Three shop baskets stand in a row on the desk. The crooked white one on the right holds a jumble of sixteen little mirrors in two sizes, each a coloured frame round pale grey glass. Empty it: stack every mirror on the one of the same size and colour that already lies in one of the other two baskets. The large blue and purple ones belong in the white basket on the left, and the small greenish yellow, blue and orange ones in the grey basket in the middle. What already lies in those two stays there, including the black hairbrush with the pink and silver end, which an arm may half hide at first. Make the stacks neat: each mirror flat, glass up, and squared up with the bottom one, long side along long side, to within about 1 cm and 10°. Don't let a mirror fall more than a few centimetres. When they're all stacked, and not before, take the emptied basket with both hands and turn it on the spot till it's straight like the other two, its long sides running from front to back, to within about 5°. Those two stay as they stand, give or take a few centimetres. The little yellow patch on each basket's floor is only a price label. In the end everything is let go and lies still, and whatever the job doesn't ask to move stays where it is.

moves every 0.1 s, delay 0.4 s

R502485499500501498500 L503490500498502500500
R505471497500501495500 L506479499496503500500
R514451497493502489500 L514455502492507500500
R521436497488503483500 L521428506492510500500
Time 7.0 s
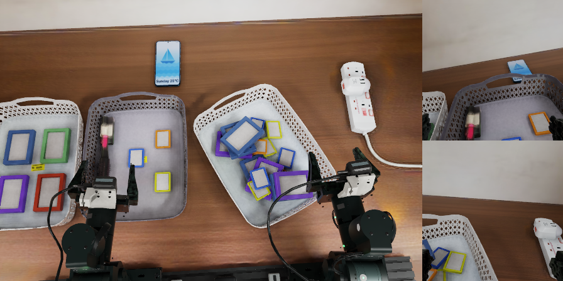C569 R566679311491508599599495509088 L445679307503506600598519496088

R527443502477499481500 L532418518488514500500
R532454505469495481500 L539421528484517500500
R538470507464490489500 L547436540479518501500
R540477508464485496500 L553449548478519501500
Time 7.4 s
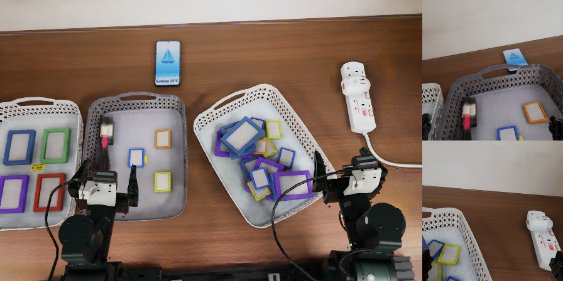C569 R570674310496521598599491506088 L447676307506519598598518490088

R538482507473483505500 L562470550477519502500
R536483508482483511500 L566484550477519502500
R527485506492485511500 L569502544478518503500
R521483508500487508500 L570509540480517503500
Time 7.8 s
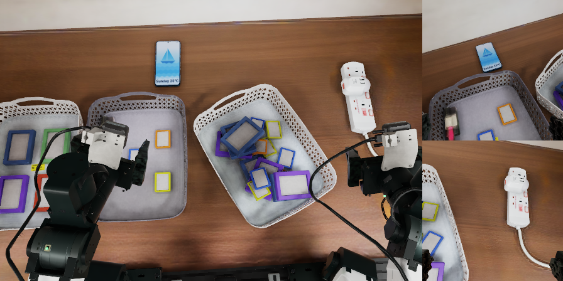C569 R584666308501565576599488509088 L459657316522546586594514469088

R509485507504490503500 L569522530481516504500
R504486508506493500500 L568531526481515504500
R500487506506496499500 L564538516482513505500
R500488505506497499500 L561542512483512504500
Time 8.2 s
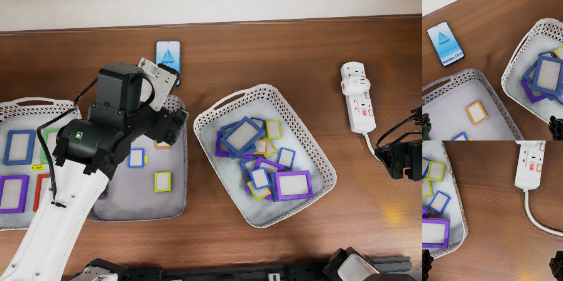C569 R596667308481585550598511519088 L480659332532575558585505447088

R500490504505498500500 L552540505486511504500
R500490504504499500500 L546537502488509503500
R500492503503499500500 L536530500492507502500
R500495502 L531525499494506500500
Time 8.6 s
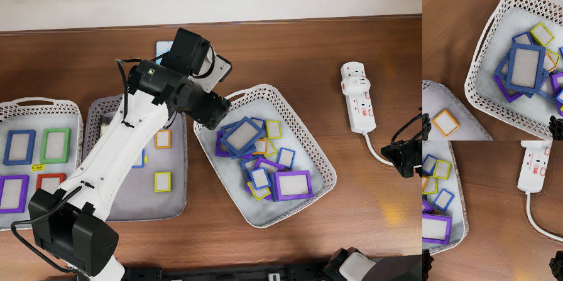C569 R598665309476584549596513525088 L501675339531590530575496434088

L522517499496504499500
L516512501498503499500
L512503503
L511498503501501497500
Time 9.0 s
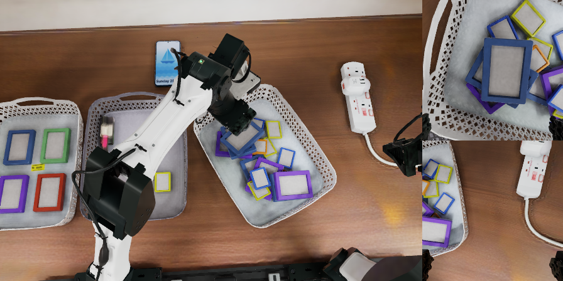C569 R598663310476582552596511527088 L513690338526596512569490429088

L511496504501501497500
L511496504501501497500
L511496504501501497500
L510496504501501497500
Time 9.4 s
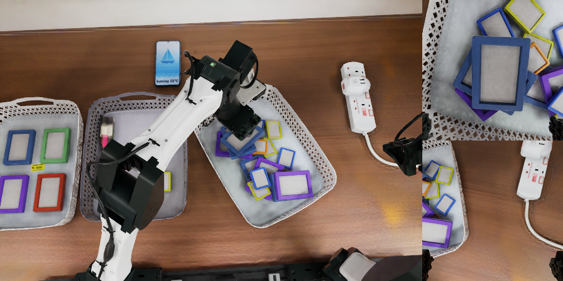C569 R598663310475582552596512527088 L515696337524597508568489428088

L508497502
L505498502
L503499501
hold
hold
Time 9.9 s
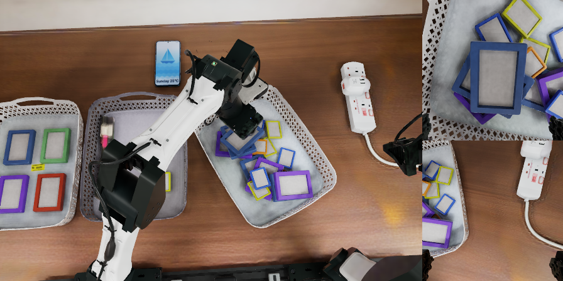C569 R598663310475582552596512527088 L517695337525596508568488427088

hold
hold
L502509497499501501500
L504518493498501503500
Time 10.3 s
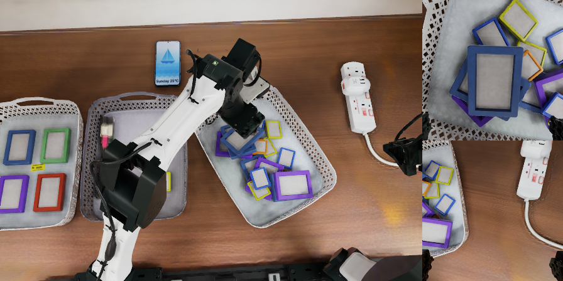C569 R598663310475582552596512527088 L518695338527596508567487427088

L504530492497501504500
L501540490495501505500
L496540491494500506495
L493534492494499506495
L493521494496499505500
L493513494498500504500
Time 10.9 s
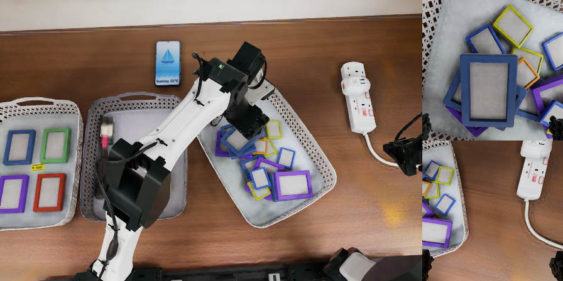C569 R598663310475582552596512527088 L521698337528596508566488426088

L493510495498500504500
L493510495498500504500
L493510495498500504500
L492509495499500503500
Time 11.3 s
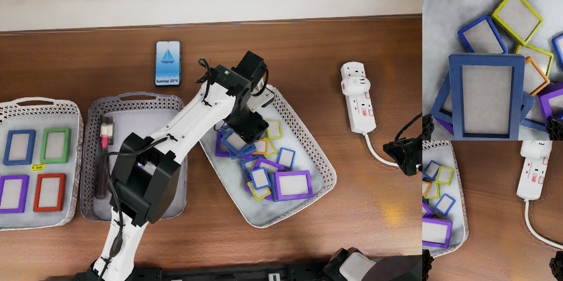C569 R598663310475582552596512527088 L521705337525597505566486426083

L493508495499500503500
L495504497
L497499501
L498498500
L499498500
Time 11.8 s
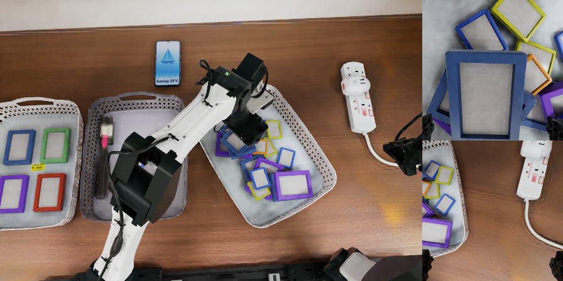C569 R598663310475582552596512527088 L521707335524597503566486427083

L500497501
L500496501
L500496501
L501497501
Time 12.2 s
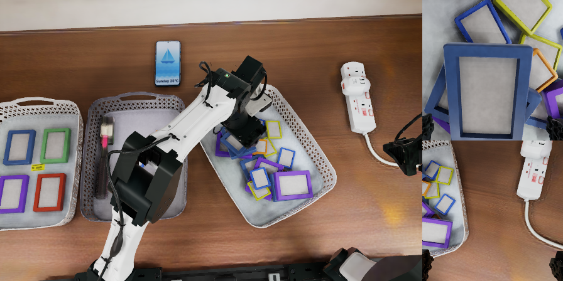C569 R598663310475582552596512527088 L520709335522597502567487427083

L500497501
L500497500
L500497500
L500496501
L501496501
L501496501
L501496501
L501496501
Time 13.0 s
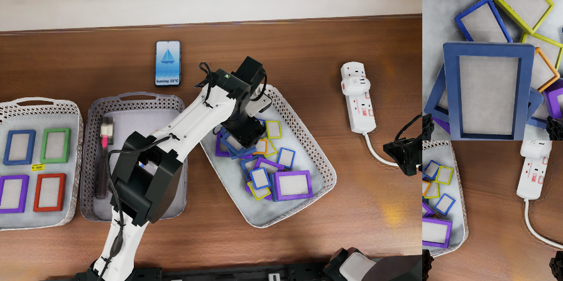C569 R598663310476582552596512527088 L520709335522598502567487427083

L501496501
L500496501
L500497501
L500498501
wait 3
L501508501499500501500
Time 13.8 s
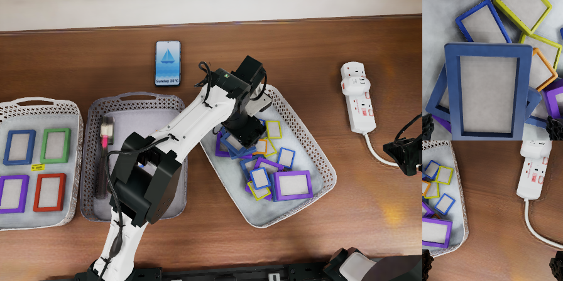C569 R598663310476582552596512527088 L520708335522597503567487426083

L501516501498500502500
L501521501497500502500
L502526500496500503500
L502528500496499503500
L502530500495499503500
L501526499496499503500
L501523499496499503500
L501520499497499502500
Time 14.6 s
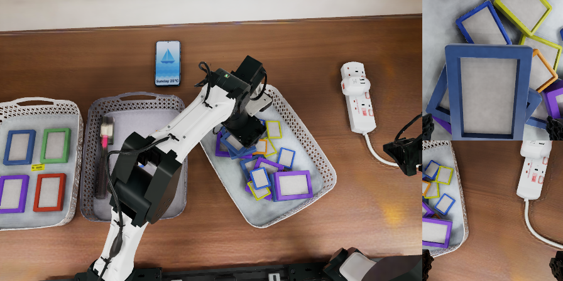C569 R598663310476582552596512527088 L520709335522597503566487426083

L501520499497499502500
L501520499497500502500
L500520497496499503500
L500518498496499503500
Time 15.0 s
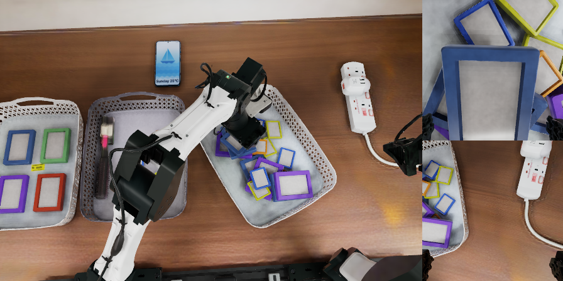C569 R598663310476582552596512527088 L520711335522598502567487427083

L501511499
L502502501500500500476
L502497501501500499476
L501498501500500500488
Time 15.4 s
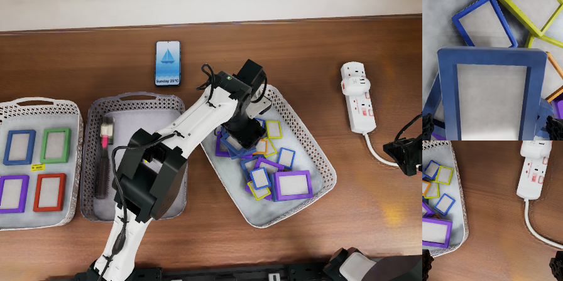C569 R598663310476582552596512527088 L520714335520598500567486427083

L501498501500500500494
L501498501501500500494
L500500499500500500494
L498479500503500498460
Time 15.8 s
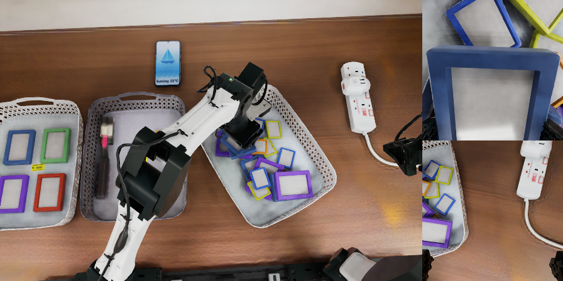C569 R598663310476582552596512527088 L520716335519598499567486427065

L498459501506500495490
L489434500506499495490
L481411501507497496490
L464406504509494496490
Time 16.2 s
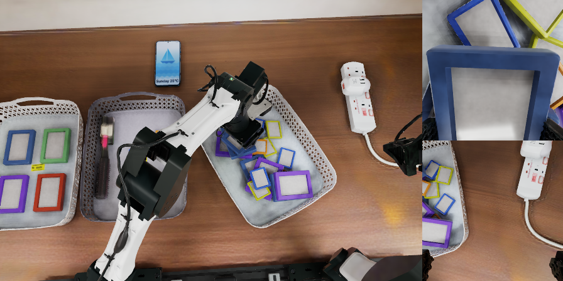C569 R598663310476582552596512527088 L520716335520598500567486427065

L447413508510492496490
L424437505508488499490
L414458504507488501490
L408478497505487504490
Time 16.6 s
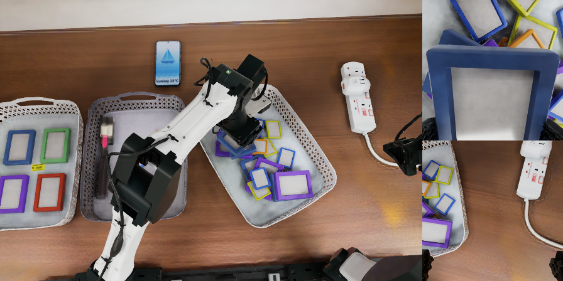C569 R598663310476582552596512527088 L517702332519598499568486428065

L406491493502487505490
L406498492502487506490
L406499493503487506490
L407500492504486506490
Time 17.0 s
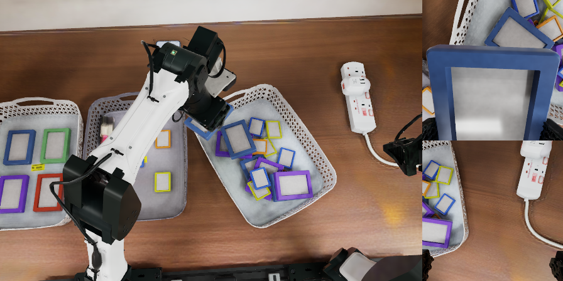C569 R598663310476582552596512527088 L494683334520598508578490438065

L408501491504486506490
L408504490504486506490
L409506490503487506490
L410512489501487505490
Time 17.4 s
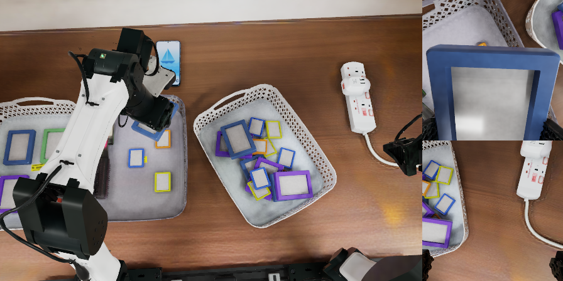C569 R598663310476582552596512527088 L463683334512599511589494454065

L411518489500488504490
L412522489499489504490
L413525489498489503490
L414525491499491502490
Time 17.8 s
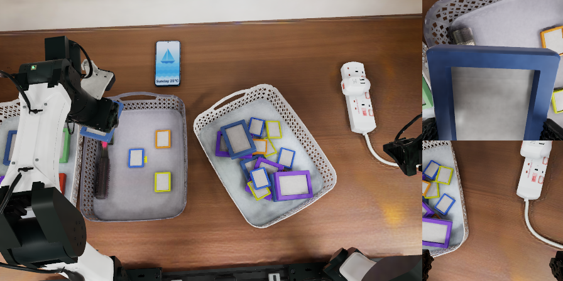C569 R598663310476582552596512527088 L432685334504598517597500474065

L412521496501492503490
L420522497503494503490
L428525497503495503490
L448530497501498501490
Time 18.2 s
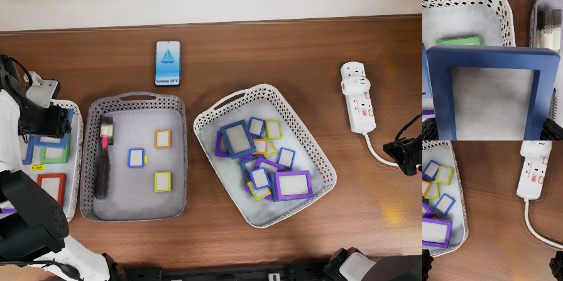C569 R598663310476582552596512527088 L402692331498599516600503492065

L462533499500500500490
L480529500499501499490
L490523501499502499490
L494510501
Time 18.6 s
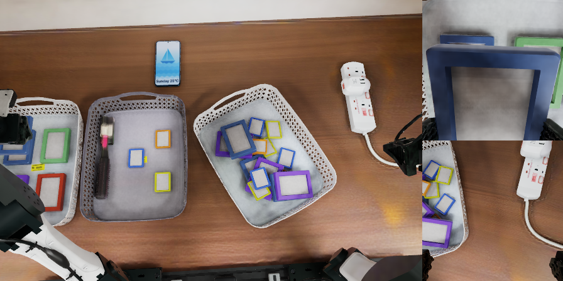C569 R598663310476582552596512527088 L376702330494598517600506503065

L494502500
L495499500
L494499500
L494499500
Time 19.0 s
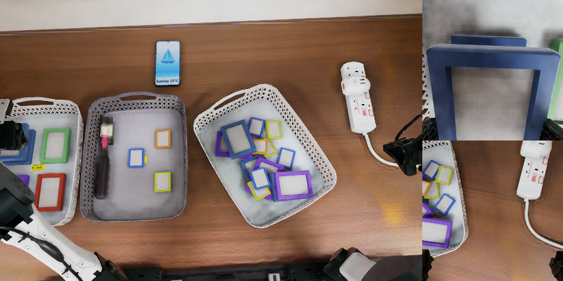C569 R598663310476582552596512527088 L370712330495599515600504503065

L494499500
L495499499
L497500499
hold
hold
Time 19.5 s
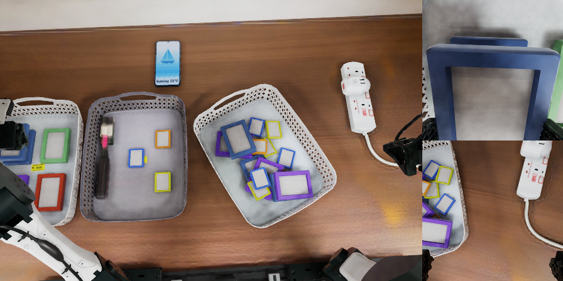C569 R598663310476582552596512527088 L370712330495599515600505503065

hold
hold
L500507502500499498505
L500515503499499498500
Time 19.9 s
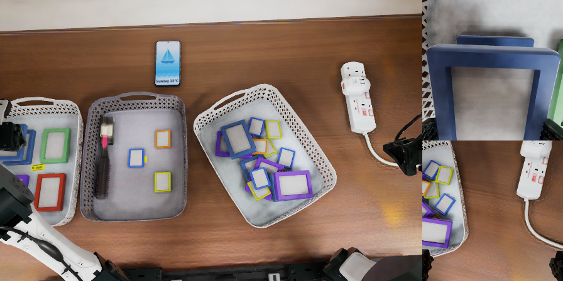C569 R598663310476582552596512527088 L369712330494599515600505502065

L500519503498499497500
L501519501498498497500
L501513502499498498500
L501509502
L502505501
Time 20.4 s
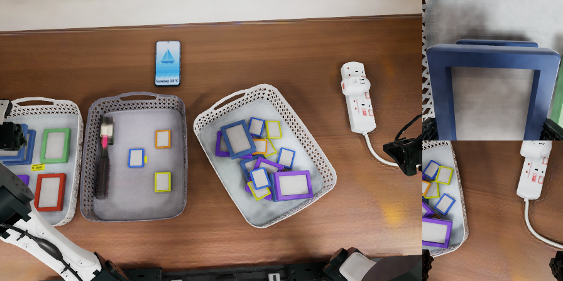C569 R598663310476582552596512527088 L368715331495599515600505502065

L502503500
L503502499
L503502499
L504502499
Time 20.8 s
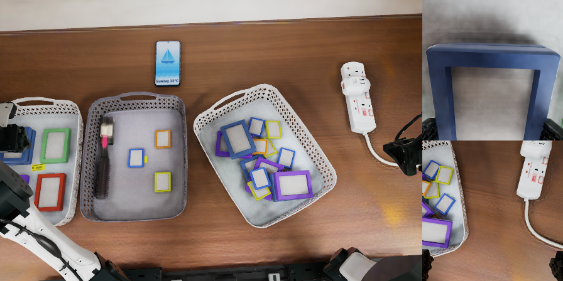C569 R598663310476582552596512527088 L368719331496599513600503502065

L503502499
L503502499
L503502499
L502481500502500501518
L502460501505500504518
L513450501504500503511
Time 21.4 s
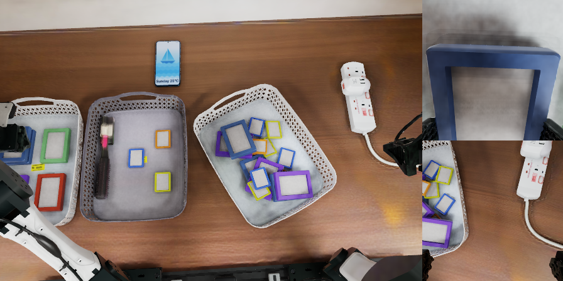C569 R598663310476582552596512527088 L368720331496599514600503503065

L523441503505499503500
L545445504504498502500
L567456506503499500500
L585469502501498497500
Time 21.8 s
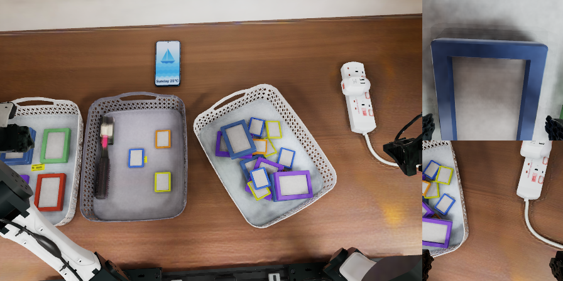C569 R598663310476582552596512527088 L369718331497599513600502504082

L589478498501495497500
L589482496501493496500
L587483497502492497500
L586485498502491497500
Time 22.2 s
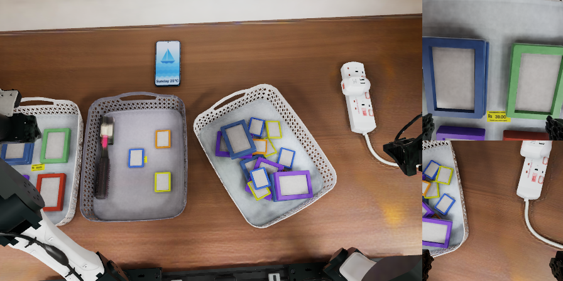C569 R598663310476582552596512527088 L383704332497599516600503505083

L586487496502490497500
L584488495502489497500
L583489495502488497500
L582493495501487497500
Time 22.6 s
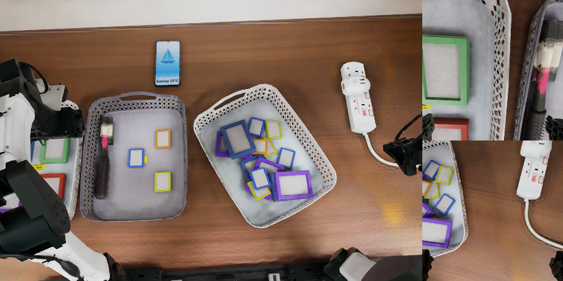C569 R598663310476582552596512527088 L414700333501599515600498506083

L581499494499487498500
L580501493498487498500
L578502495498487499500
L578502501499487500500
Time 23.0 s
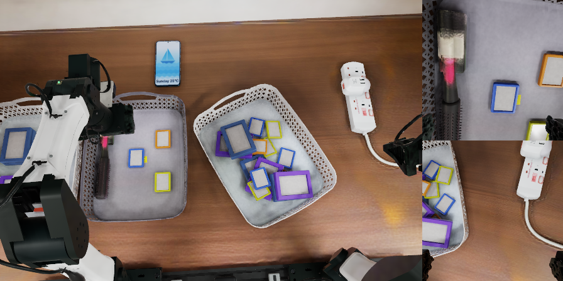C569 R598663310476582552596512527088 L445698333506599516599493510083

L579499504501488500500
L577498504502488500500
L575499503503489500500
L566503504503490500500
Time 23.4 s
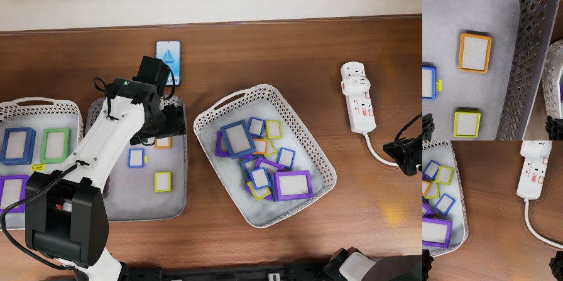C569 R598663310476582552596512527088 L475699331510599513598488516083

L558507504504491500500
L539515505503492502500
L525520507503494503500
L510521508502495504500
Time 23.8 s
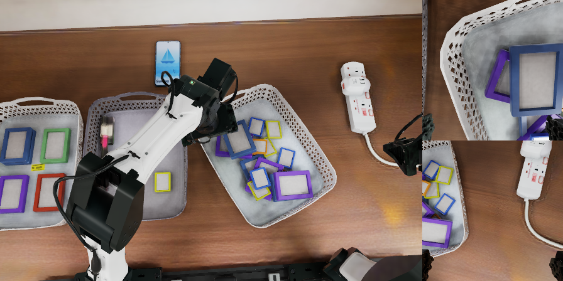C569 R598663310476582552596512527088 L503700332512598514596485521083

L502518507501497504500
L500508506502498504500
L500501506503500503500
L500497506504500503500
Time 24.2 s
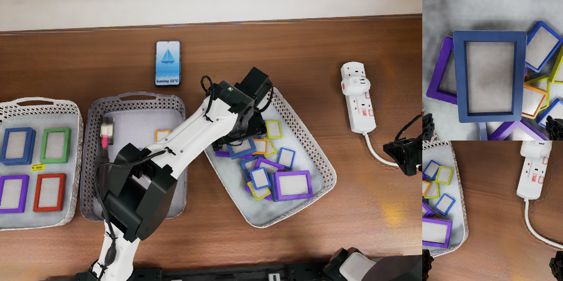C569 R598663310476582552596512527088 L517707332512598514595484527083

L500496506504500503500
L500497505504500503500
L499497505504500503500
L499498503503501502500
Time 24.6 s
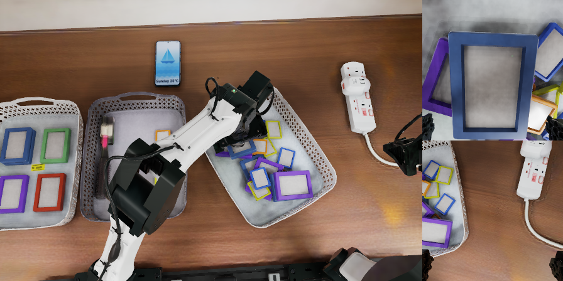C569 R598663310476582552596512527088 L518711332511599512595486530083

L500498502
L501499501
hold
hold
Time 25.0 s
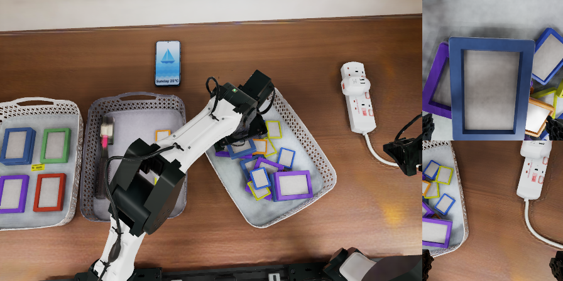C569 R598663310476582552596512527088 L517711333509599514595487530083

hold
hold
L501507501499500501500
L501514501
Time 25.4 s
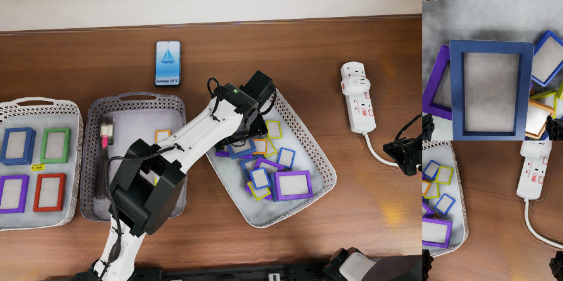C569 R598663310476582552596512527088 L518711333508598515595487529083

L501520501498500502500
L499522499497500503500
L498519498497500503500
L499514499
L500508499
L499505498
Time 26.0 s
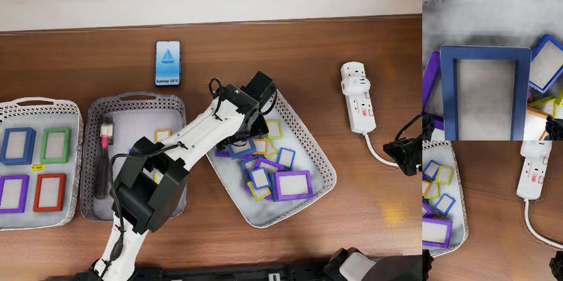C569 R598663310476582552596512527088 L518714334508599515595488529083

L498505497
L498505497
L498505497
L498505497
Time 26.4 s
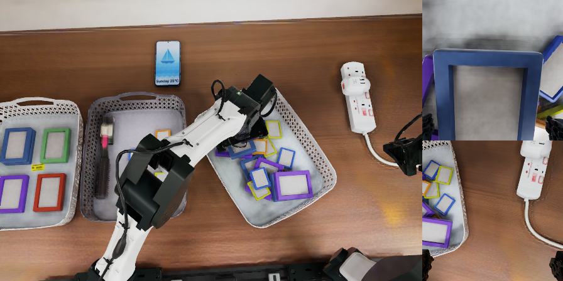C569 R598663310476582552596512527088 L518717334507599514595489529083

L498505497
L498504497
L498504498498500501476
L498503498499500501476
L498502498499500500488
L498502498499500500494
L498502498499500500494
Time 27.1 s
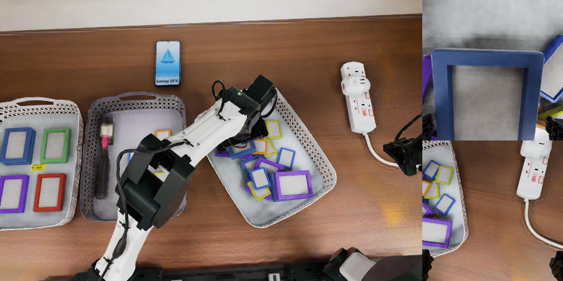C569 R598663310476582552596512527088 L519718334507599514595489529077

L498501498499500500494
L499481499502500498460
L499461499505500495490
L493436497506501496490
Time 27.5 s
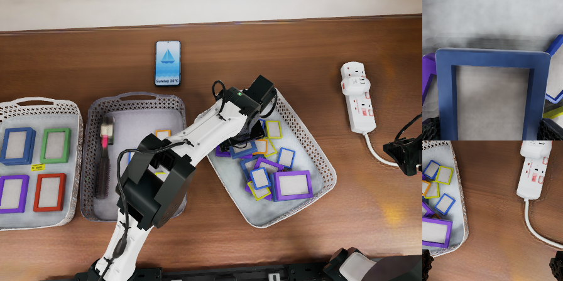C569 R598663310476582552596512527088 L519718334507599514595490529065

L487412497507501495490
L473404503510502494490
L462405508513502493490
L437425509512503496490
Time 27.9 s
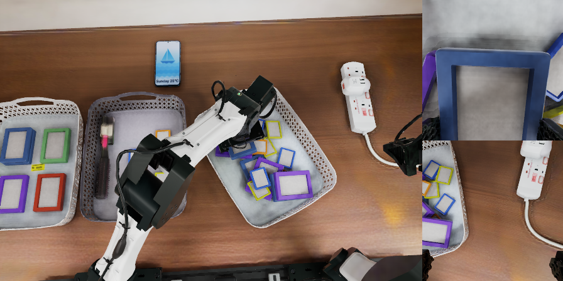C569 R598663310476582552596512527088 L517716333505599512595491529065

L422446506510504498490
L412469500508505502490
L410482498507507504490
L412487498507509505490
